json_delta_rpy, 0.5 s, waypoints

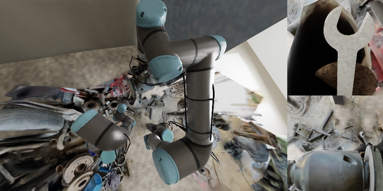R 463 -116 696, 1 -10 -100, -13 99 -10, 87. L 473 7 155, 48 -28 -83, 50 87 0, 38. Camera 232 10 1135, 22 -18 -96, -25 -96 12

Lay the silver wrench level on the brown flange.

{"right": {"position": {"x": 0.0, "y": -0.1, "z": 0.0}}, "left": {"position": {"x": 0.5, "y": -1.1, "z": -4.9}, "grip": 0.00}}
